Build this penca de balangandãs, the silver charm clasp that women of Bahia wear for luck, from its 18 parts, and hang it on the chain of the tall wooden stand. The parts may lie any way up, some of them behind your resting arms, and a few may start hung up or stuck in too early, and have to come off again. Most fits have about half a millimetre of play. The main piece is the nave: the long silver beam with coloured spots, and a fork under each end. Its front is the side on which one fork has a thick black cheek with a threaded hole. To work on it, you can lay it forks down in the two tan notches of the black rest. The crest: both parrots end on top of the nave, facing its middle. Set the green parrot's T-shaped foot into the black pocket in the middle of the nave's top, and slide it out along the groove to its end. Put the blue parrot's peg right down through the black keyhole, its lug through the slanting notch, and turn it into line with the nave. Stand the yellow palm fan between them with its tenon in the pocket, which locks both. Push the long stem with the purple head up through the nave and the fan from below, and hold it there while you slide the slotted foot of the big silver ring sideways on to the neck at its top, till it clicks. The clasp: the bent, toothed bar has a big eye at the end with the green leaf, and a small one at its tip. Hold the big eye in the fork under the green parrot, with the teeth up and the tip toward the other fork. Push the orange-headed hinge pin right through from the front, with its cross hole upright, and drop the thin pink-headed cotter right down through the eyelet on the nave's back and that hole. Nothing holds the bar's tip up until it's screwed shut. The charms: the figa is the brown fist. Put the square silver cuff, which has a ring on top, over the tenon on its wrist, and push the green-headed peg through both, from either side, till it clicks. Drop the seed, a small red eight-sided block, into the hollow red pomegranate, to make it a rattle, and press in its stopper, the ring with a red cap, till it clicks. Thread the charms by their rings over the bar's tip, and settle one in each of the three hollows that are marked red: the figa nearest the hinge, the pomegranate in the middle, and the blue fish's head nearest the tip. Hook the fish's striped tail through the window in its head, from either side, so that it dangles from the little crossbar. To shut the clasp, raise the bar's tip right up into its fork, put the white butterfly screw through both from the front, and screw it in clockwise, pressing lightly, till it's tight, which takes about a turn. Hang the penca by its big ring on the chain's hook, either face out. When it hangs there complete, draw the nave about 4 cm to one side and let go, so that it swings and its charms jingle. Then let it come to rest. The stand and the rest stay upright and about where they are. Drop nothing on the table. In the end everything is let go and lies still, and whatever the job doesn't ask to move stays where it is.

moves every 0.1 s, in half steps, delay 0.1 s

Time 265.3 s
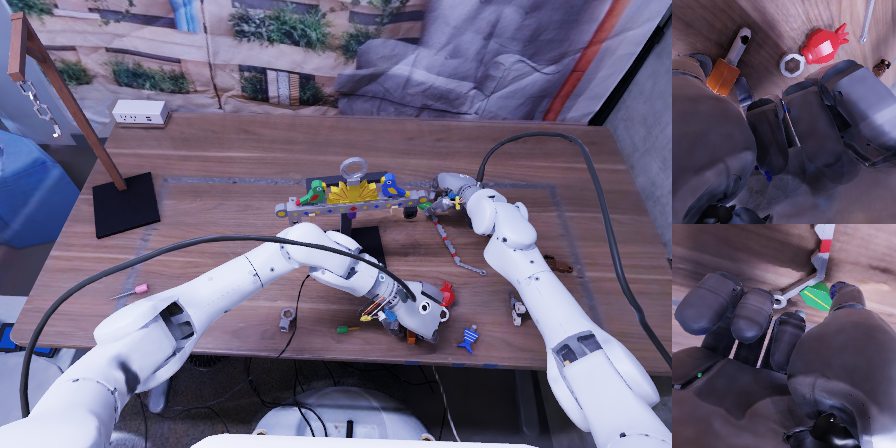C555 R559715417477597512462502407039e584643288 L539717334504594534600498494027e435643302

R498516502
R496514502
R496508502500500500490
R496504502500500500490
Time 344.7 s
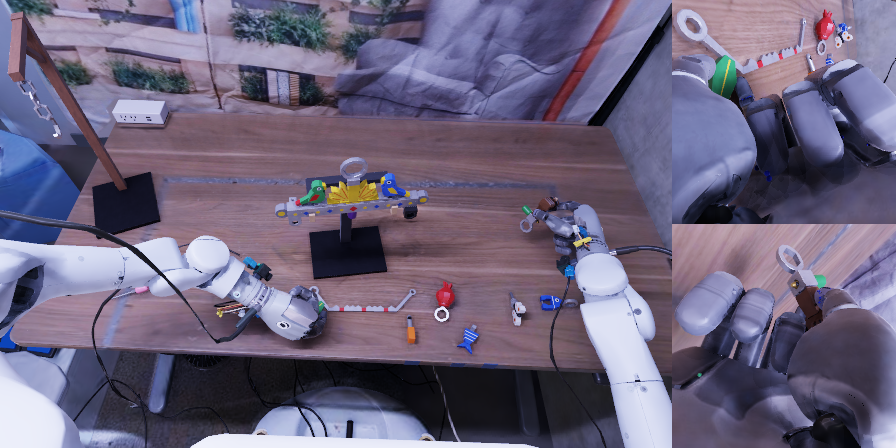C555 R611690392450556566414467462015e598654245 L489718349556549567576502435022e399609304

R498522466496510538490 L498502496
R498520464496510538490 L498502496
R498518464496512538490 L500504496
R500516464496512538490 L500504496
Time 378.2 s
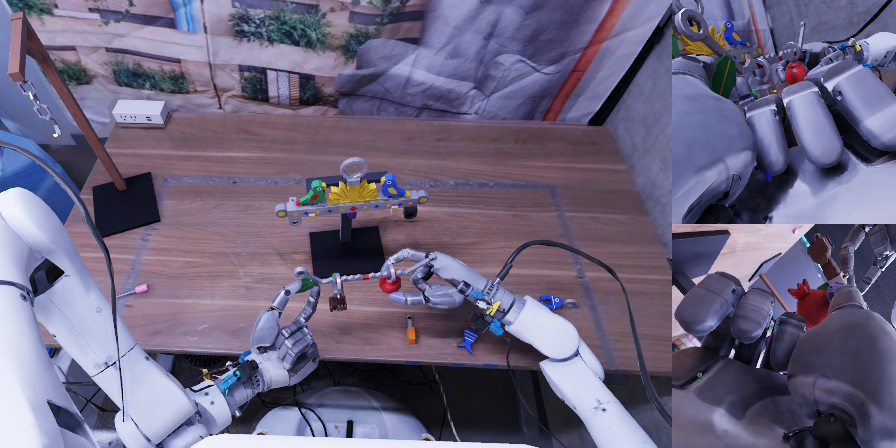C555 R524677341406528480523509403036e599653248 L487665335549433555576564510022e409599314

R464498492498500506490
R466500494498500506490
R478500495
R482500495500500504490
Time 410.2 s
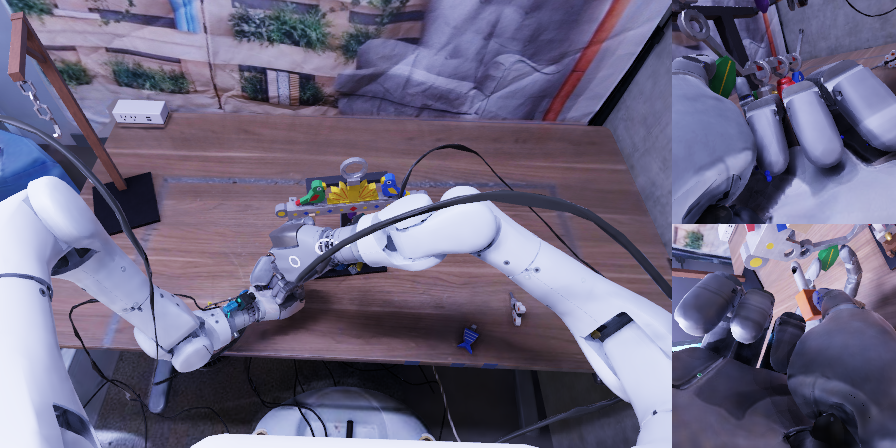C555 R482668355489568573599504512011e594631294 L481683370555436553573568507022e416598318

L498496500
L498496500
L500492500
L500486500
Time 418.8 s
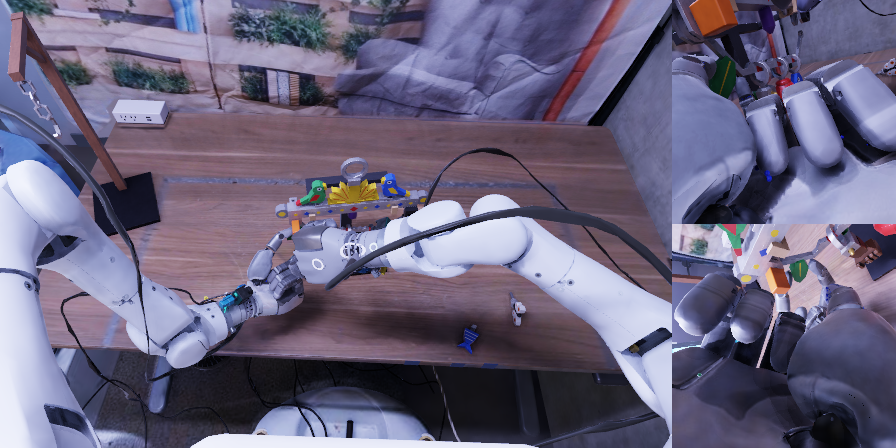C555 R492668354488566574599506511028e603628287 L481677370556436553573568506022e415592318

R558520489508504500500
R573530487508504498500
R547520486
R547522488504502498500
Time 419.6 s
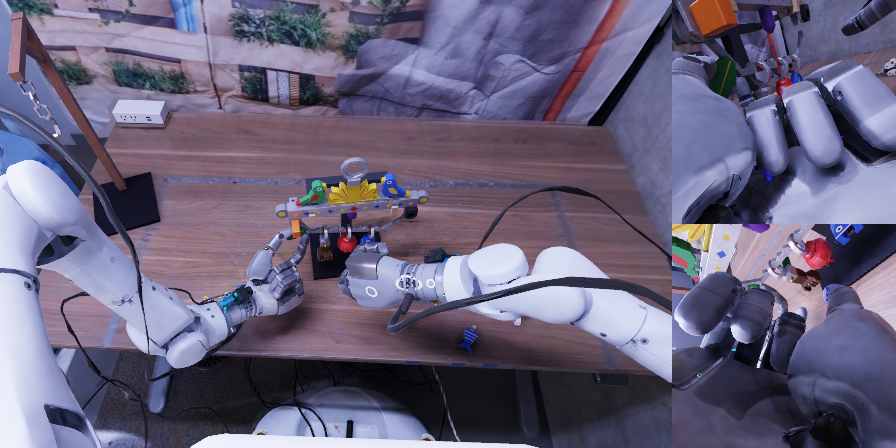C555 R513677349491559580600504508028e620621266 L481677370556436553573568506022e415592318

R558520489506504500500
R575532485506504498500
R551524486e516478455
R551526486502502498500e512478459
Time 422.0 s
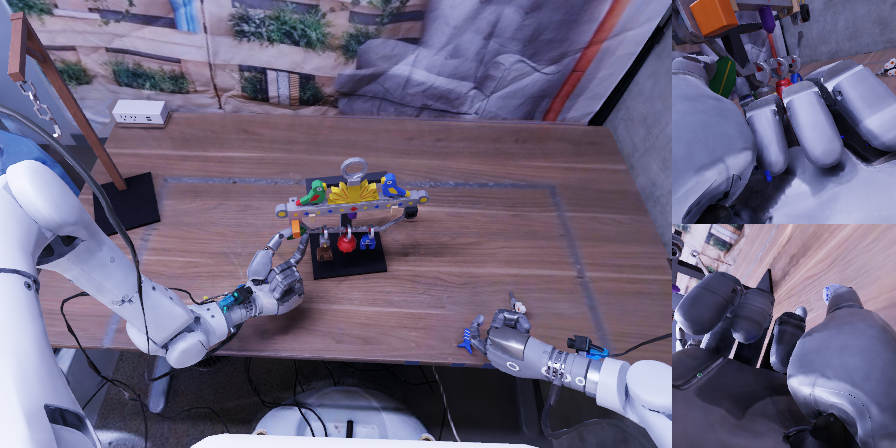C555 R577702335501539592600500499028e621620216 L481677370556436553573568507021e415592318

R558522489506502500500
R565528487504504498500
R554522492504504498500
R532512499
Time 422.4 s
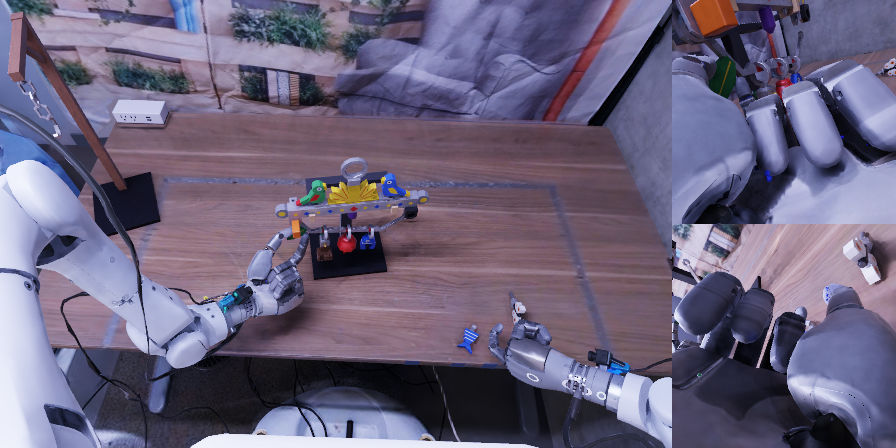C555 R587706333502536593600500498028e620622214 L481677370556436553573568507021e415592318

R524512507502504500500
R523512513
R523514513
R521510513502500500500
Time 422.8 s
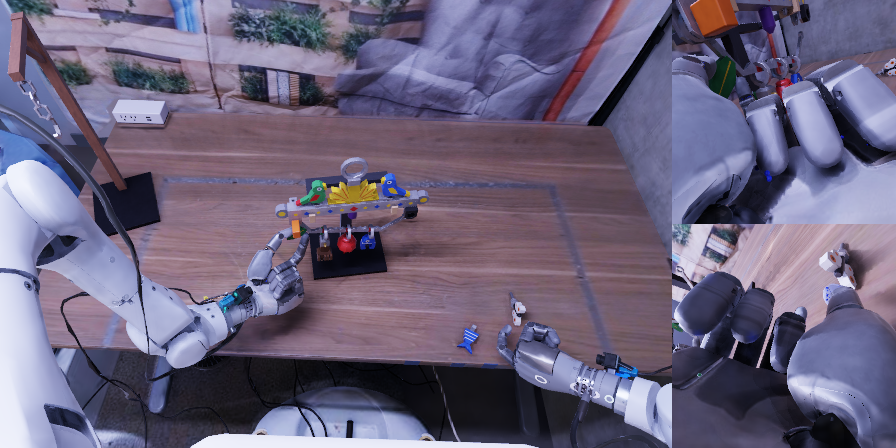C555 R592709334504535594600500496028e619624215 L481677370556436553573568507021e415592318

R517508511
R516510509502502498500
R514508509
R516508509e505500516
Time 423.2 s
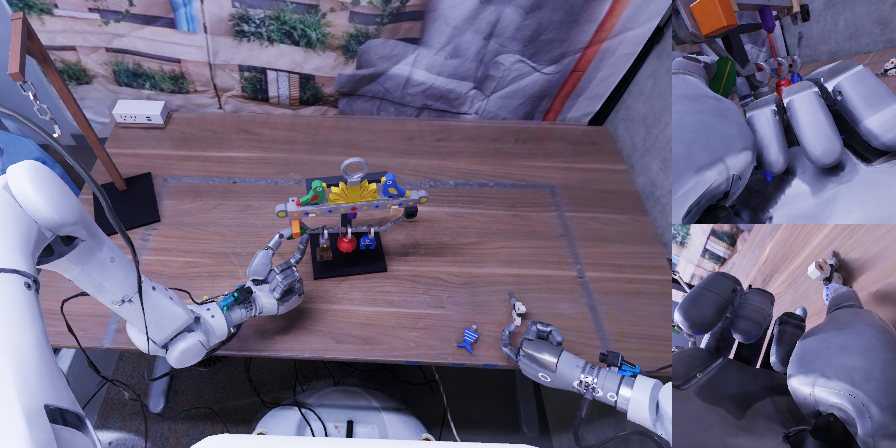C555 R595710335504534594600499496028e619626217 L481677370556436553573568507021e415592318

R514506507502502500500e507496516
R510504504
R504504502
R504500504
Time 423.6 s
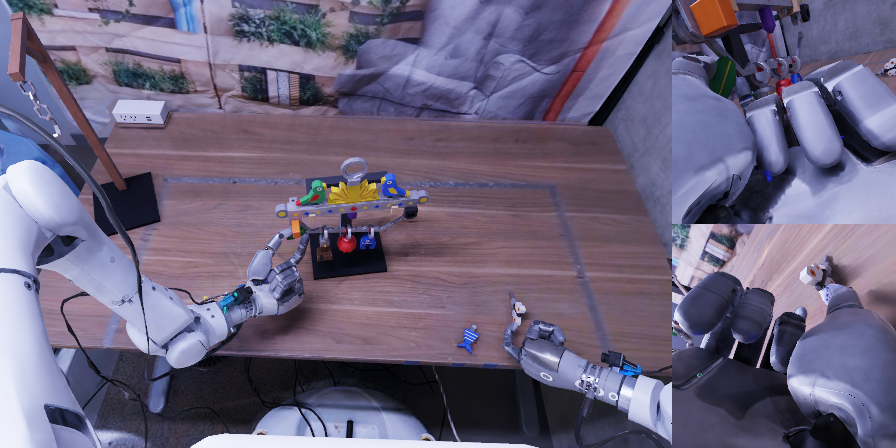C555 R596711336504533594600499496028e619626219 L481677370556436553573568507021e415592318

R504498504
R504498502
hold
hold
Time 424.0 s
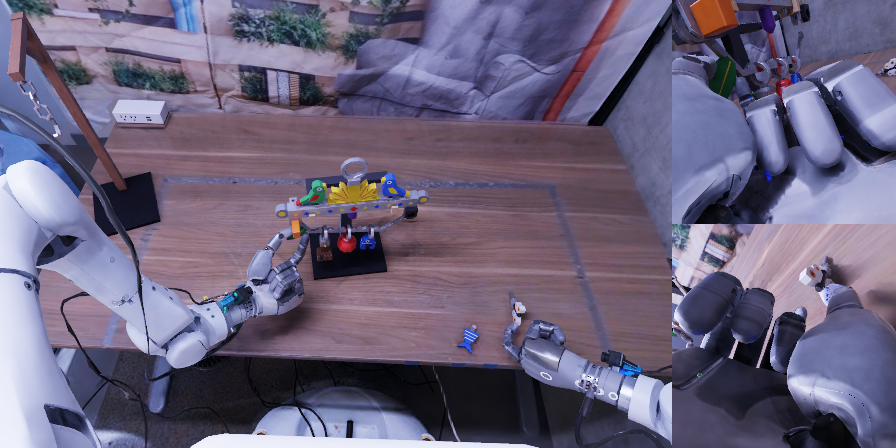C555 R596711336505533594600499495028e619626219 L481677370556436553573568507021e415592318

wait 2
R501506516
R501512528
R500510534
R497508524
R497506520
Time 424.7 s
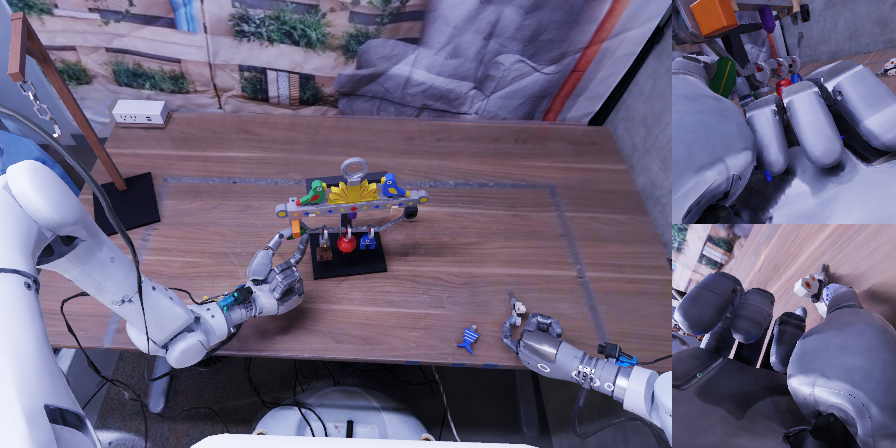C555 R597713341505533594600499495028e619629223 L481677370556436553573568507021e415592318

R499508516
R499508516e503500518
R499506514e505498518
R498506508500500500488
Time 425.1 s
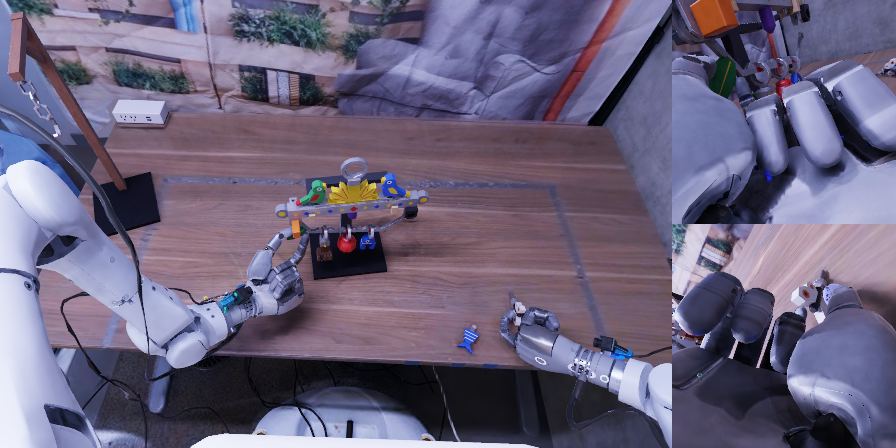C555 R597714344505533594600499495028e618630225 L481677370556436553573568507021e415592318

R498508504500502500488
R498508502500502500489
R496506500
R498506502500500500495
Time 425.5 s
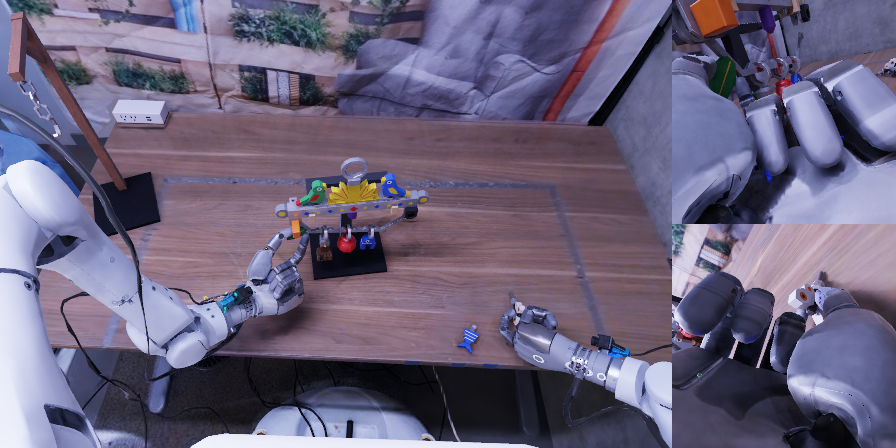C555 R597715345506533594600499494013e618630227 L481677370556436553573568507021e415592318

R498506502
R498504500500498500493e504496508
R498504498498498500495e504494508
R498504498
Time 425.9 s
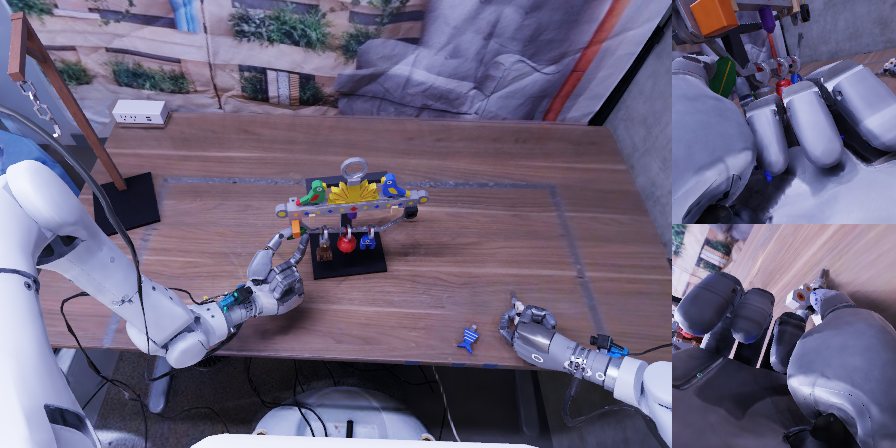C555 R597715345506533594600499494007e618631227 L481677370556436553573568507021e415592318

R498504498
R498504498
R498504498
R498504498
R498504498
R500504498
R500502496
R500502496
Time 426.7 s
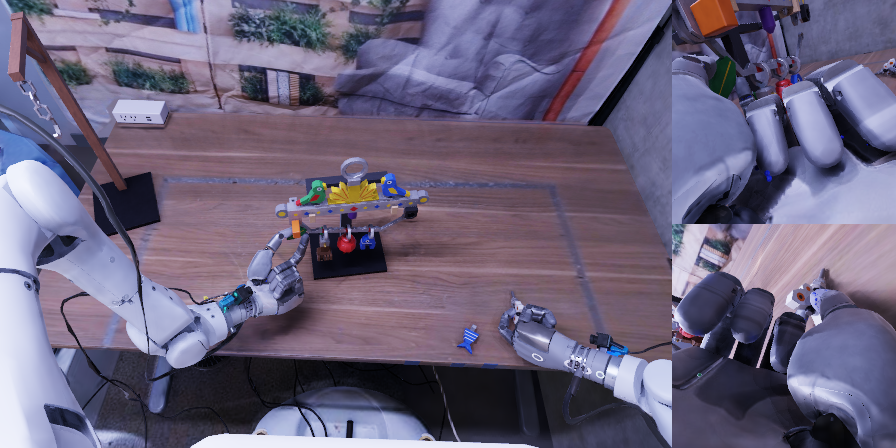C555 R597715346505533594600499495007e619630228 L481677370556436553573568507021e415592318

R500502496
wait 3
R500488498
R500472498
R498438504502500502496
R493406512506500504496
R467396516511498516496
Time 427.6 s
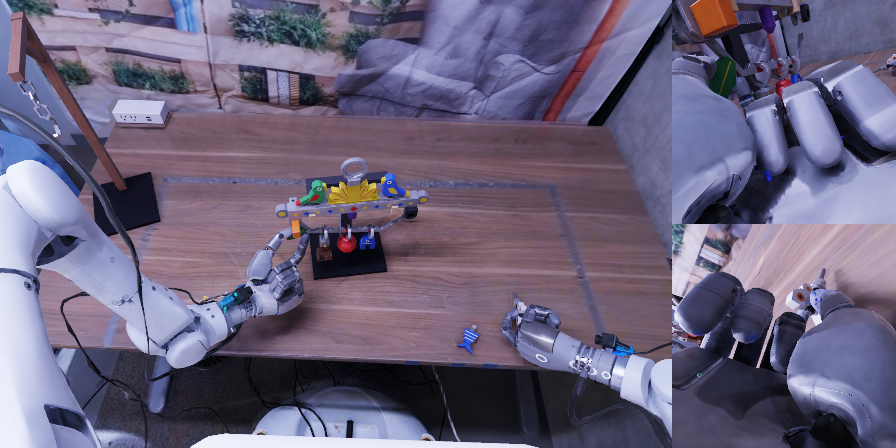C555 R596709344505535594600500494007e621625226 L481677370556436553573568507021e415592318

R441402513513498527496
R427408513516498533496
R423410516518498535496
R423416518518498537496
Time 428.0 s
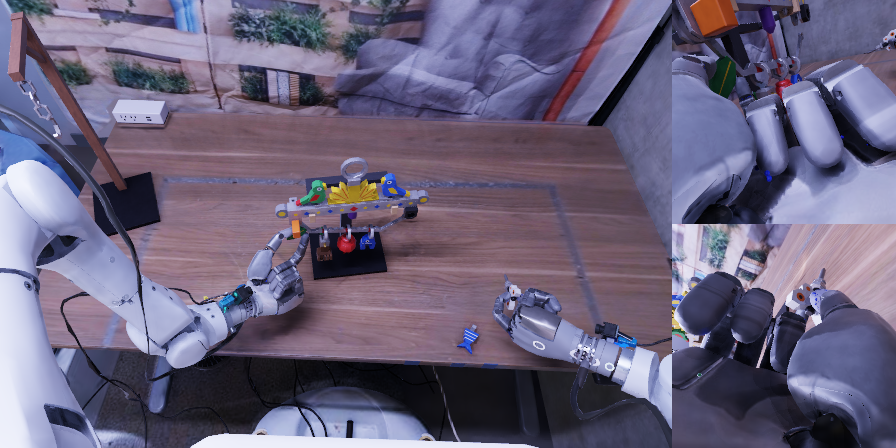C555 R585693345498529596598519496007e621622222 L481677370556436553573568507021e415592318

R423422518516498537496
R423428518516498537496
R421432518518498537496
R425440517518498535496
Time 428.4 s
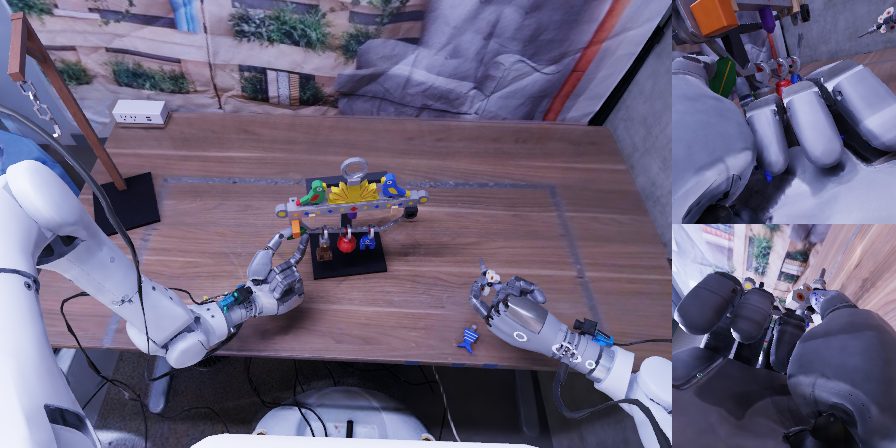C555 R570681346491519598590543500007e618629221 L481677370556436553573568507021e415592318

R431446517516498535496e475546517
R453456516511500526496e485528519
R451466514511498524496
R441462515513498529496
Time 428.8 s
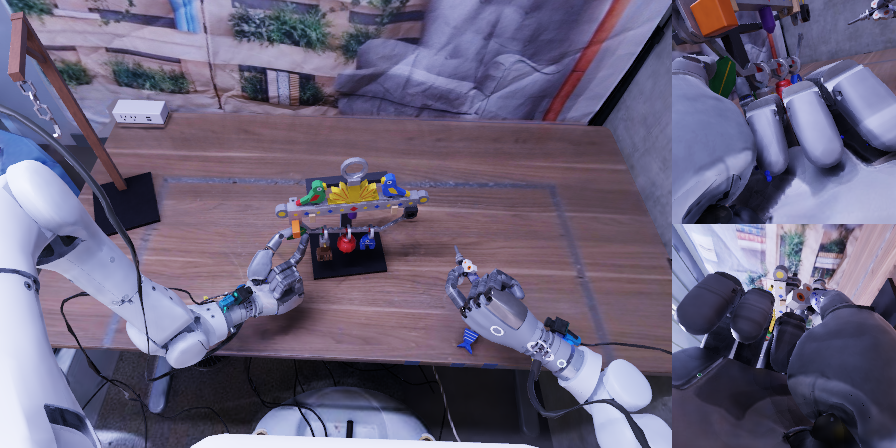C555 R557674348486510599579561505007e612638222 L481677370556436553573568507021e415592318

R455468514511500524496
R461474516511502522496
R461476514511502524496e473534527
R458478512511500524496e473530531
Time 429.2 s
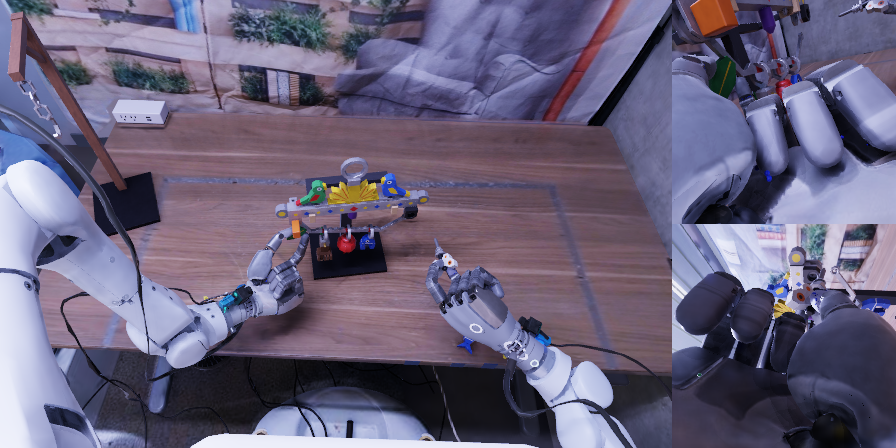C555 R547670349484502599568572510007e606646224 L481677370556436553573568507021e415592318

R472484511509500514496
R483486519504500510496
R489484525504502508496
R491484524506502508496
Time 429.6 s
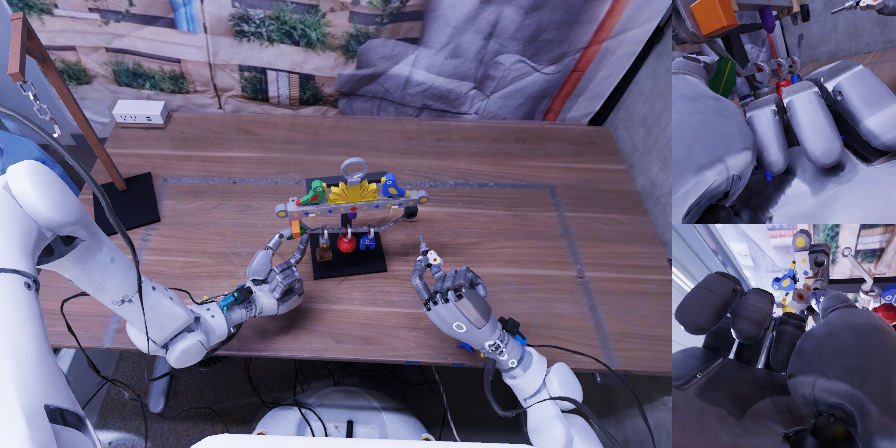C555 R541669350483497599561578513007e602651228 L481677370556436553573568507021e415592318

R491486520506502506496e499506530
R495486520504502506496e505500532
R493488518504500504496
R493488518504500506496
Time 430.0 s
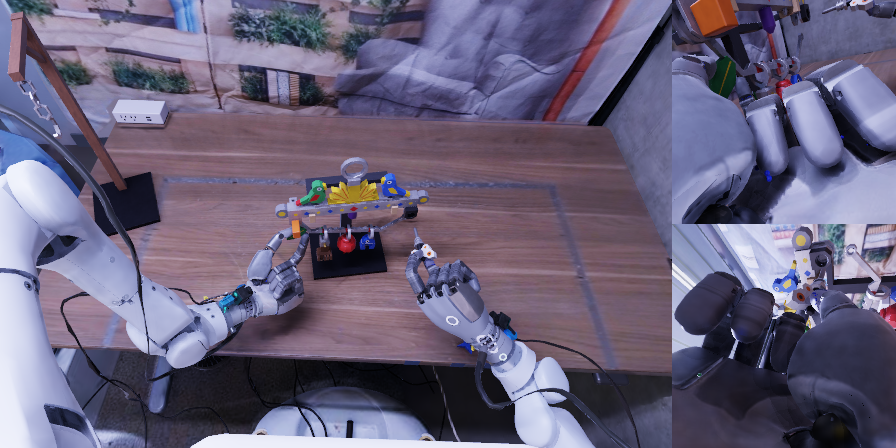C555 R538669352484495599558581514007e600652232 L481677370556436553573568507021e415592318

R495486518504502506496
R501486516
R505488512e505498514
R506488510e507496512
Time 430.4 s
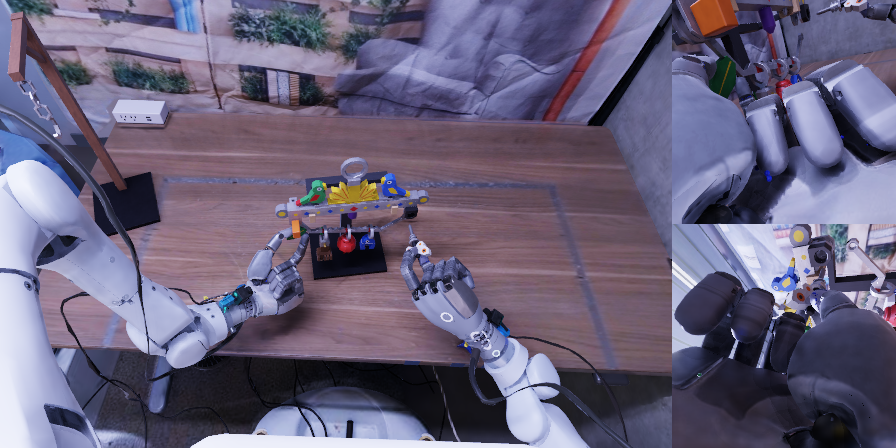C555 R537669354483494598555582514007e599654234 L481677370556436553573568507021e415592318

R506490508
R506488508
R508488508
R506490508
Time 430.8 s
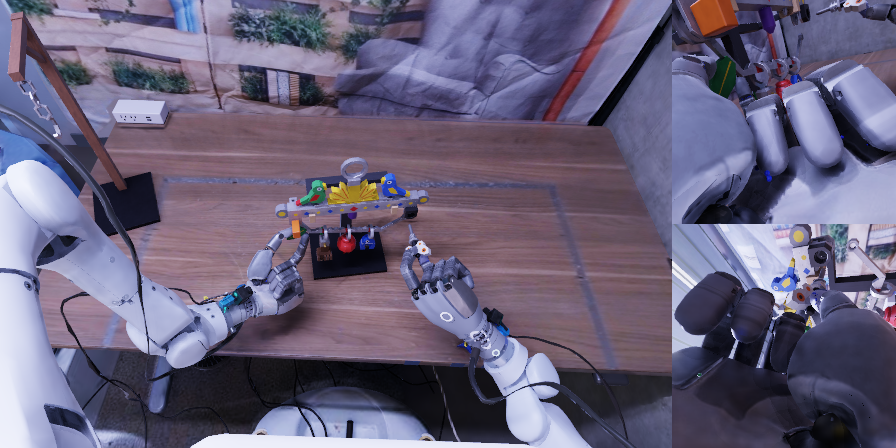C555 R537668354483494598556582515007e599653235 L481677370556436553573568507021e415592318

R504494506
R504496502
hold
hold
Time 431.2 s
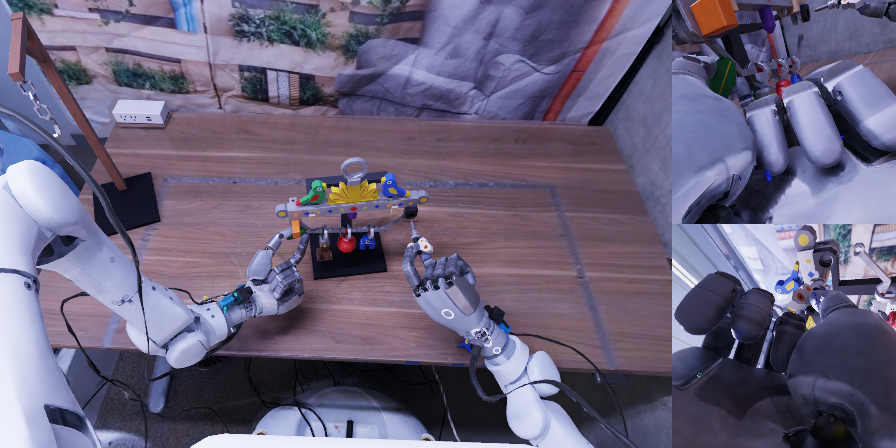C555 R537667355484493598556582515007e599653235 L481677370556436553573568507021e415593318

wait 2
L502500500500500498490
L502500500500502494490
L502500500500502492490
L502500500502502492490
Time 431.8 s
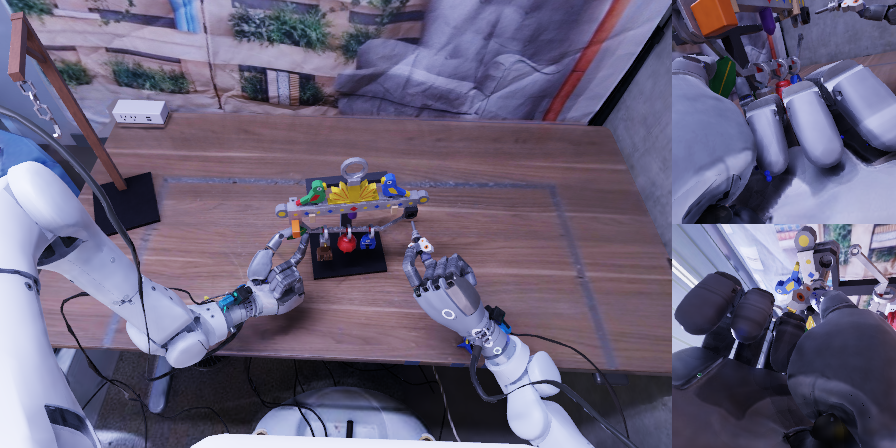C555 R538667355484493598556582515007e599653235 L481677370554435553574567506021e415593318

hold
hold
hold
hold
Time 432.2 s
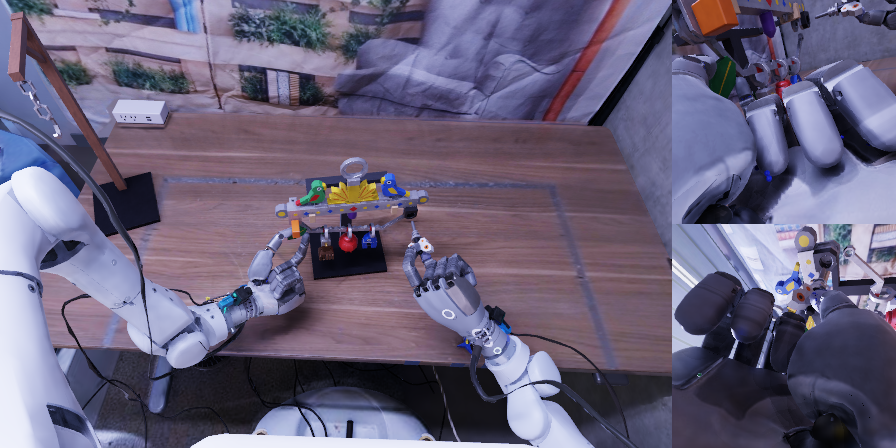C555 R538667355484493598556582515007e599653235 L481677370553433552576565506021e415595318

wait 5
L500500500500500498490
L500500500500500494490
L502500502502500494490
L502500502502500494490
L502500500500500494490
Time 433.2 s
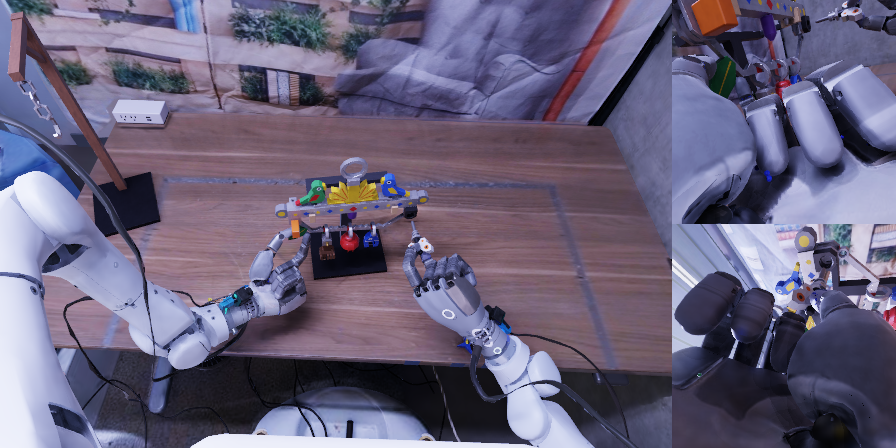C555 R538667355484493598556582515007e599653235 L482677370551431552578562506021e415597318

L502500500500500494490
L502500500502500494490
L502500502502500492490
L502500502502500492490
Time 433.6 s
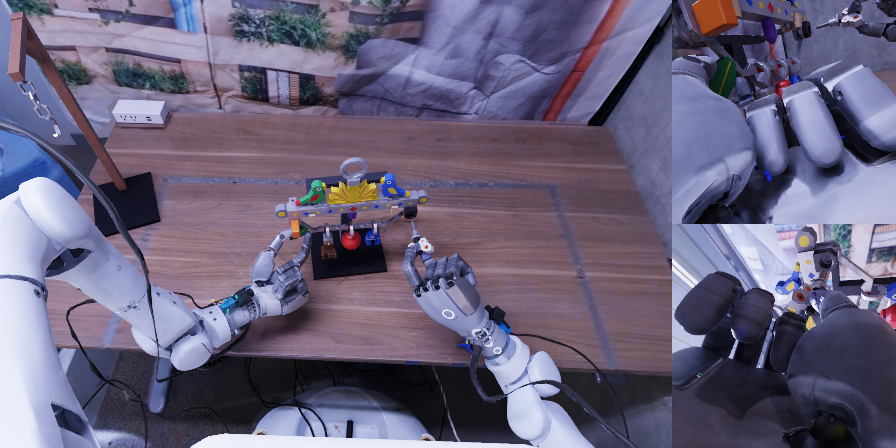C555 R538667355484493598556582515007e599653235 L482677370548429551581559506021e415599318

L502500500500500494490
L502500500500500494490
hold
hold
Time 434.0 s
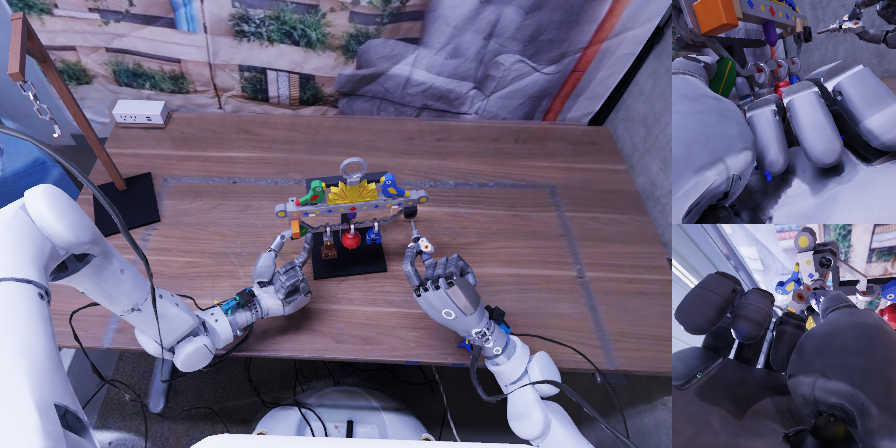C555 R538667355484493598556582515007e600653235 L482677370545427551583555506021e415601317

hold
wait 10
R500498504498498500496
R500494508498496502496
R501494514
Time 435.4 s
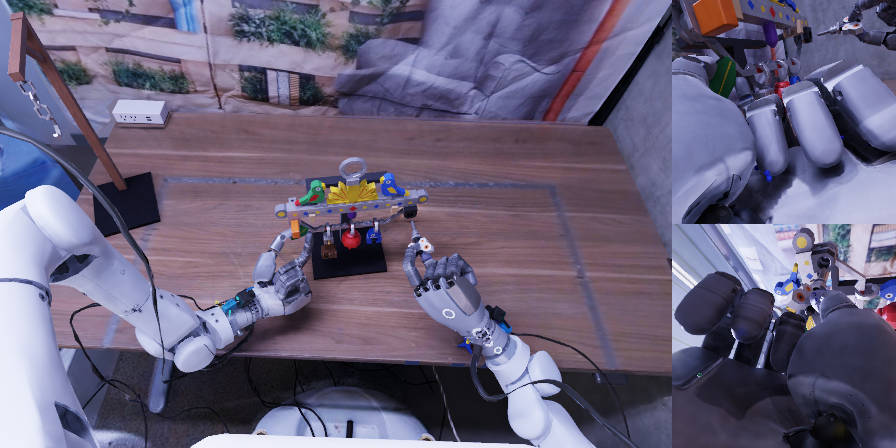C555 R538667355484494598555582515007e600653236 L482677370544426551583555506021e415601317

R499496518
R497500520e507496524
R495500520e507494526
R493502518
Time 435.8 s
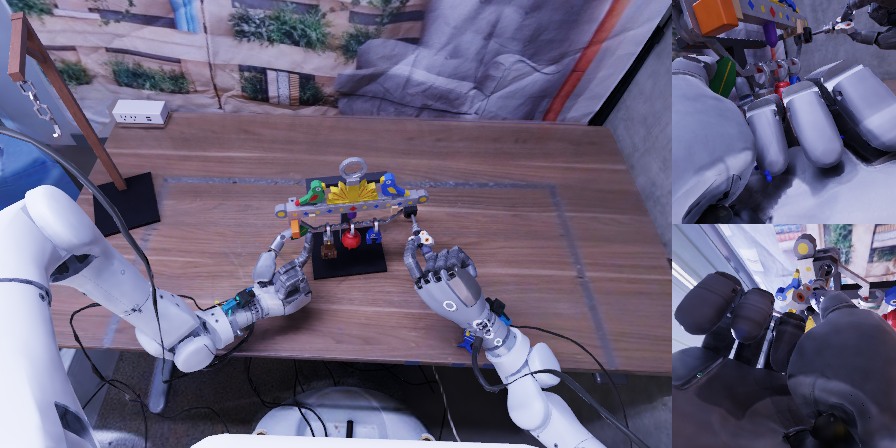C555 R538666358483493598554583515007e600653239 L482677370544426551583555506021e415601317

R495502518
R497502518
R497502516
R497502512
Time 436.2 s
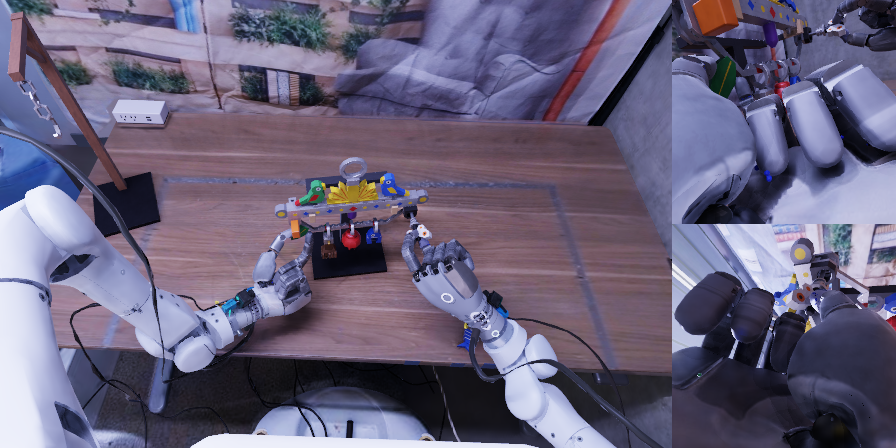C555 R537666362483493598555582515007e600653242 L482677370544426551583555506021e415601317

R496502508e507494516
R496502506e511492516
R496502506
R498502506
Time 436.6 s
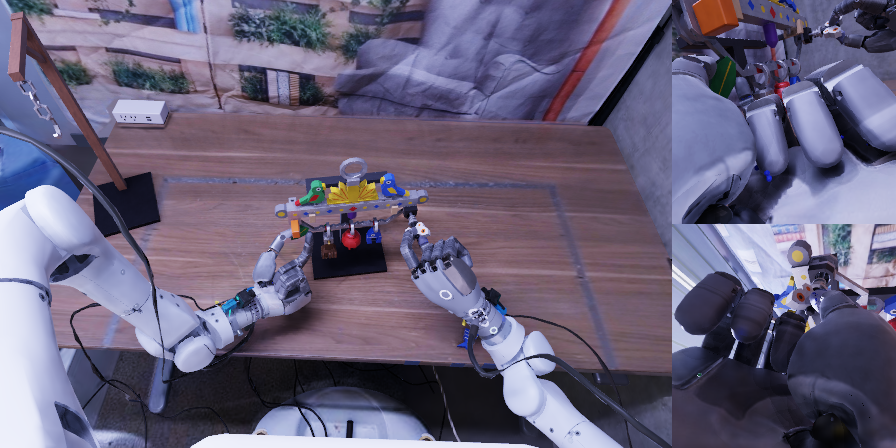C555 R537667363483493598554583515007e601652244 L482677370544426551584555506021e415601317

R500500506
R498500506
R500500502
R500500498
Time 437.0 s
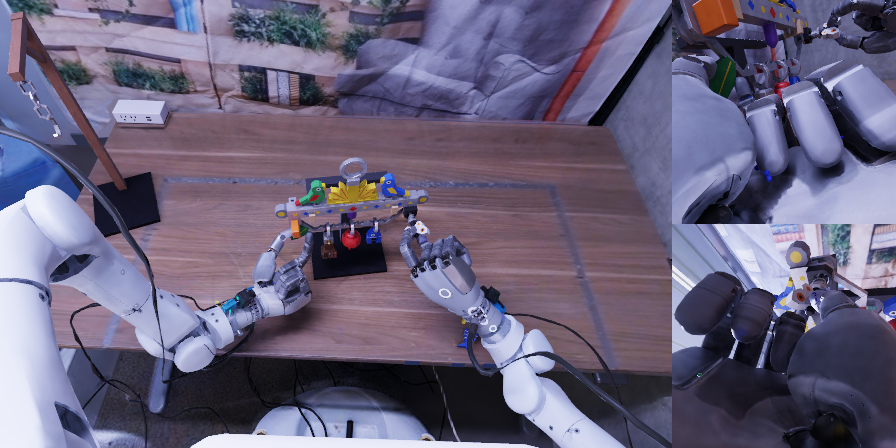C555 R537667364483493598555582515007e601652245 L482677370544426551584555506021e415601317

Re510492504
Re510492504
hold
hold
hold
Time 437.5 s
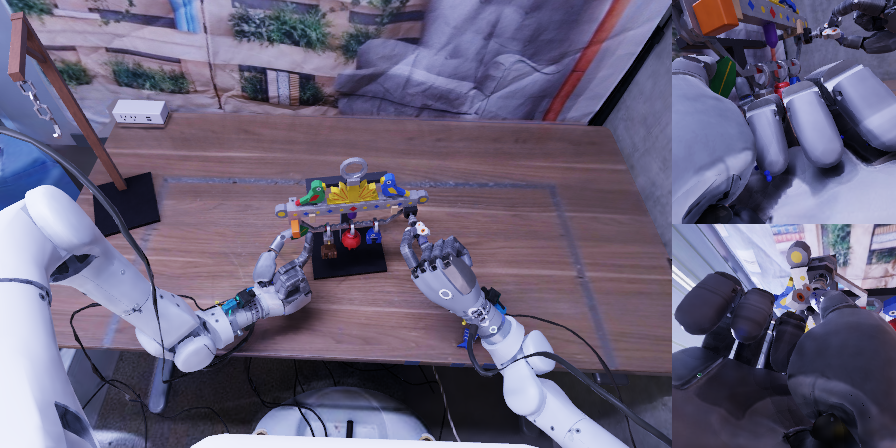C555 R537667363483493598555582515007e602651246 L482677370544426551584555506021e415601317

hold
R498500506
R499500512
R499500516
R499500512
R500500508
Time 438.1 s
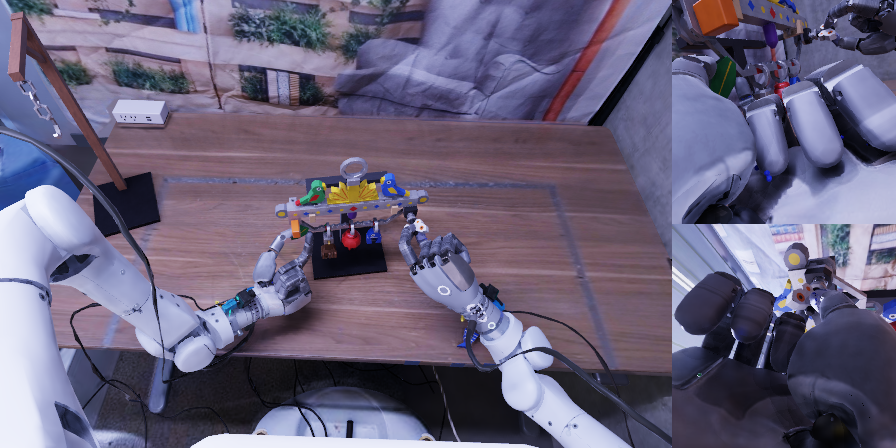C555 R537667365483494598555582515007e601651247 L482677370544426551584555506021e415601317

R500500504
Re508492508
Re508492506
hold
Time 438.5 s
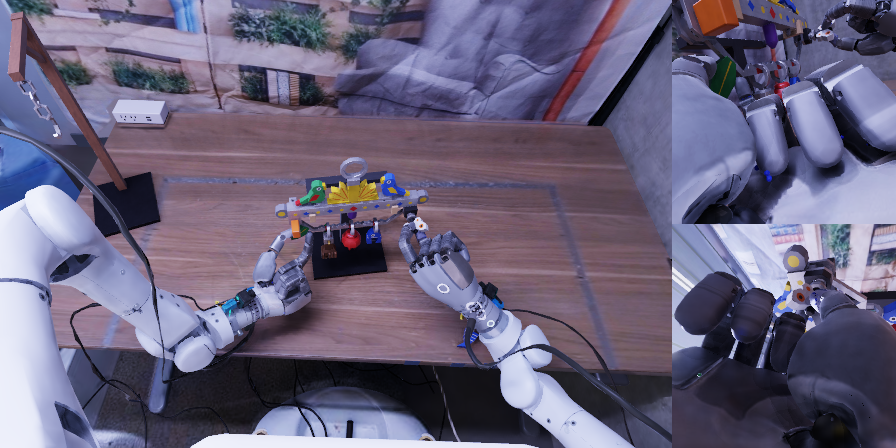C555 R536667366483494598554583515007e601651248 L482677370544426551584555506021e415601317

hold
hold
R500500500498500500514
R500500500498500500512
R500500500498500500508
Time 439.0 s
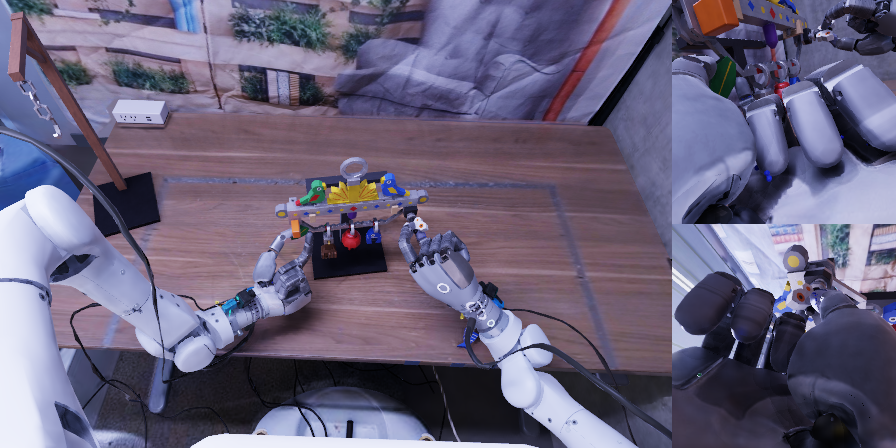C555 R537667366483494598555582515011e601651249 L482677370544426551584555506021e415601317

hold
hold
hold
R504498500503500484521
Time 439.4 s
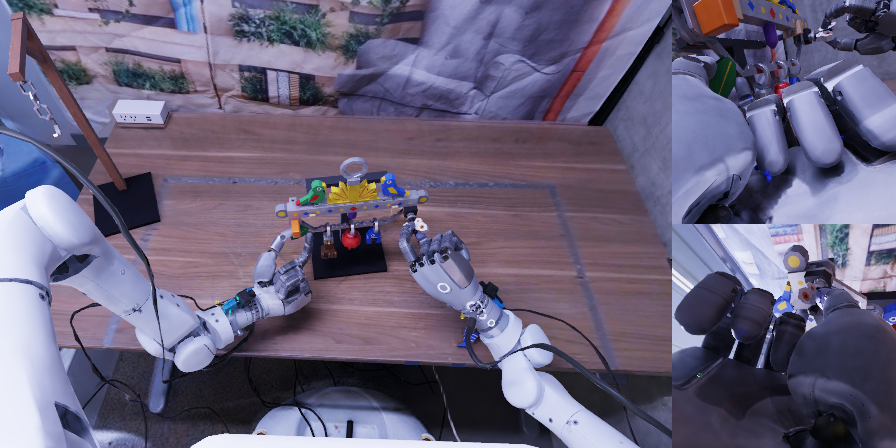C555 R537667366483494598555582515015e603650249 L482677370544426551584555506021e415601317

R510496498507502468521
R514490497510502461531
R510488498510502461522
R506490500508502462523
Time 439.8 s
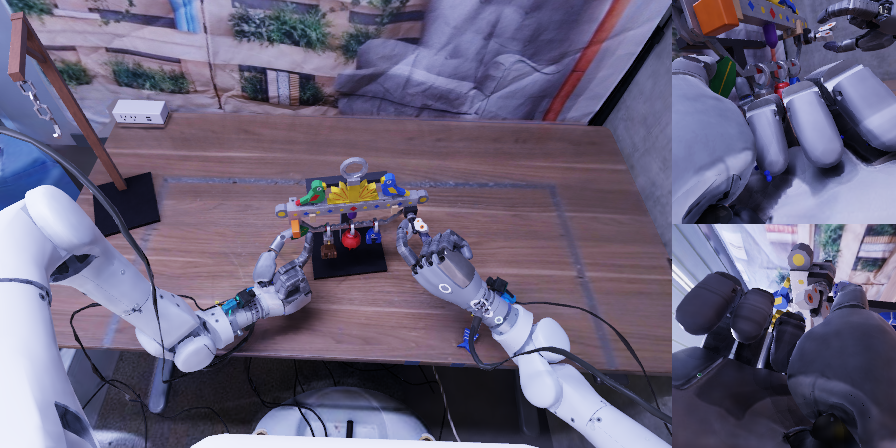C555 R538667366482494598571568517049e609644249 L482677370544426551584555506021e415601317

R504490502508500462514
R502490500508500462507
R500490502510502461500
R498490500510500461500
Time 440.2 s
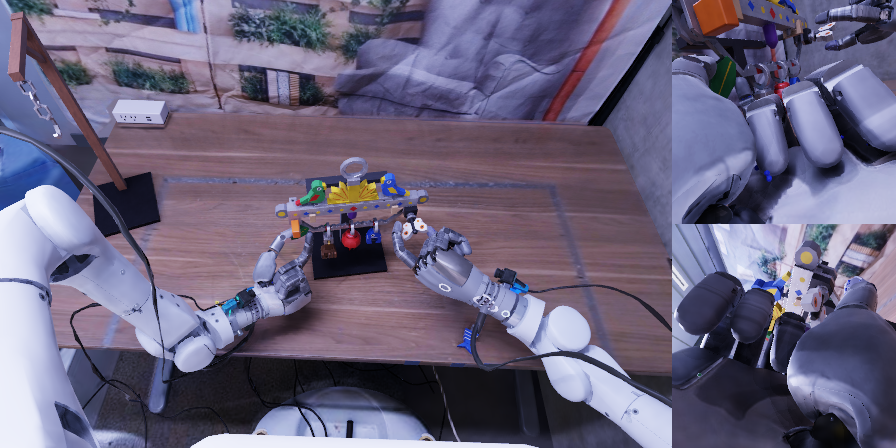C555 R538666366482493598587545519066e616635249 L482677370544426551584555506021e415601317

R498492498508500462500
R498490500510502461500
R496488498510500461500
R494490498508500462500
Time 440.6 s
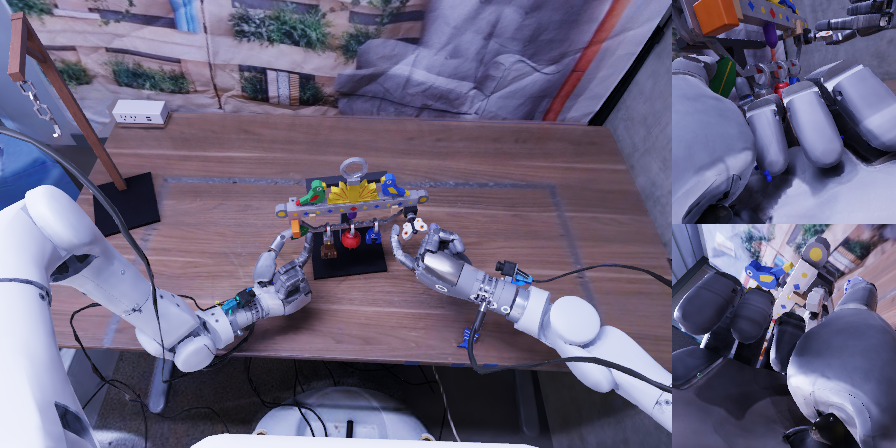C555 R538666366481493598596518520066e622625249 L482677370544426551584555506021e415601317

R496490498510500461500
R494490498510500461500e512464493
R494492498510502461500e510472492
R494490498510502461500
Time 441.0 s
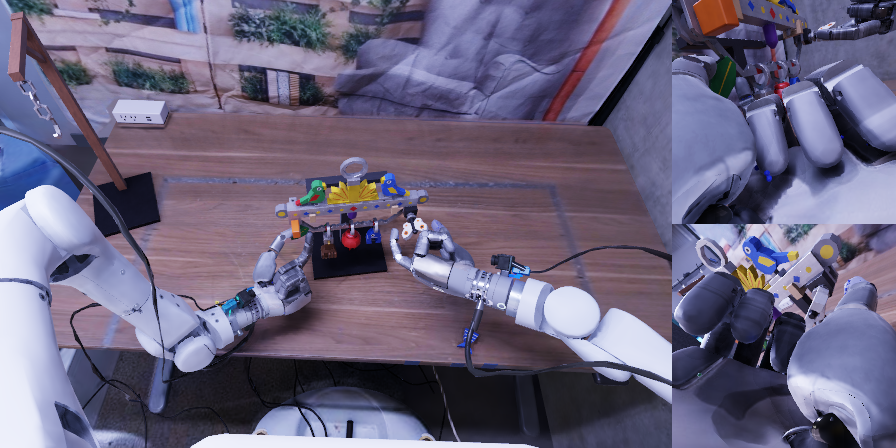C555 R537665366479492598597490520066e625616249 L482677370544426551584555506021e415601317

R494492496508500462500
R494490496508500462500
R492488498510500461500e500502500
R490488498510500461500e496520500
